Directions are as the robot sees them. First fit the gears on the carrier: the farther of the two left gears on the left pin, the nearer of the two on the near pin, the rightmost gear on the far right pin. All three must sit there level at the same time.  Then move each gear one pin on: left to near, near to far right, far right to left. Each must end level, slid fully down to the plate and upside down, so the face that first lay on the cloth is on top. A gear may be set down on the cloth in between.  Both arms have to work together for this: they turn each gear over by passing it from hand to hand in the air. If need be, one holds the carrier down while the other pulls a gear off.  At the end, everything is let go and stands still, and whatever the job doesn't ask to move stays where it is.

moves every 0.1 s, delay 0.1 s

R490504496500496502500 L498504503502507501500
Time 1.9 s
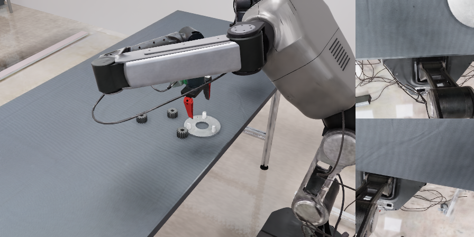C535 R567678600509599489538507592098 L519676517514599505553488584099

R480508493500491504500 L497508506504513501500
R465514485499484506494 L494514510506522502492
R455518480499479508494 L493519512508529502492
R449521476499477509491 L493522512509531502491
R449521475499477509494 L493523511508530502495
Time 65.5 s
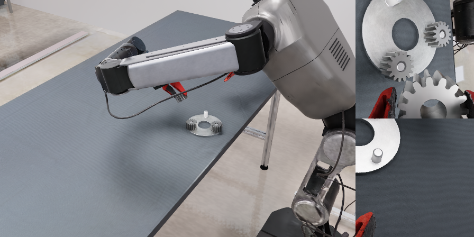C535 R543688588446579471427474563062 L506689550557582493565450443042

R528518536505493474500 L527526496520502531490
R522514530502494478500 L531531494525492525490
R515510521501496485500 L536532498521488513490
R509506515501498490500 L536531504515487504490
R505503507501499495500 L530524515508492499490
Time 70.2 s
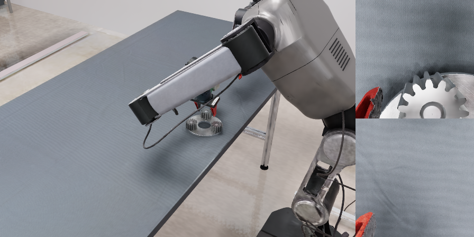C535 R554695601482594471416500554062 L529714566519594529584500446062

L499502498
L498502498
L498501498
L499501499
hold
hold
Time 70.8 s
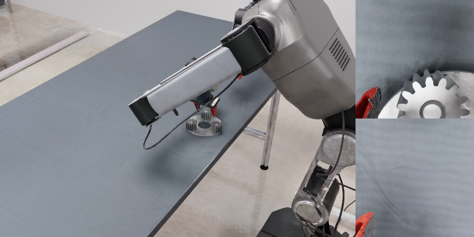C535 R554695601482594471416500554062 L529715565518594529584500446062

L500492500
L500485500
L497469498
L494457495
L486454483
L478457470
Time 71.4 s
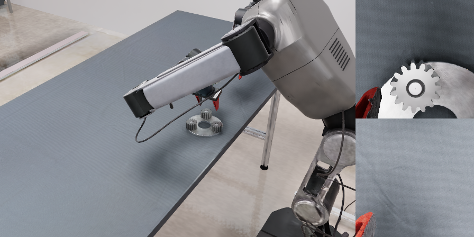C535 R554695601482594471416500554062 L530701561520593529584498446062

L473461462
L472462462
L476467469
L478472474
L484481482
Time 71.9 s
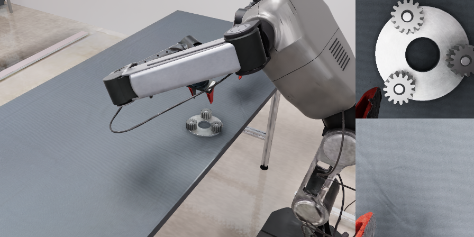C535 R554695601482594471416500554062 L522685545520594529584499445062

L488486488
L493492494
L496496498
L498498500
hold
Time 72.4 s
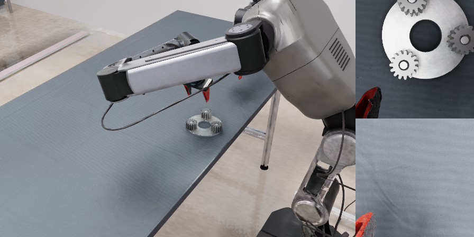C535 R554695601482594471416500554062 L519682541518594529585500447062

hold
hold
hold
hold
hold
hold
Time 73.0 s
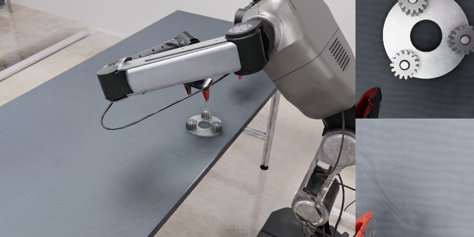C535 R554695601482594471416500554062 L519682541518594530584501446062

hold
hold
hold
hold
hold
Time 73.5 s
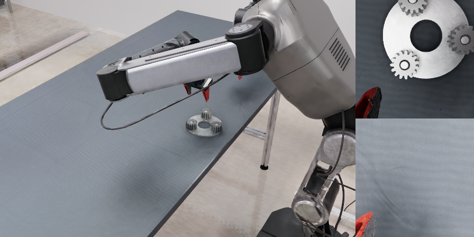C535 R554695601482594471416500554062 L519682541518594530584501446062

done
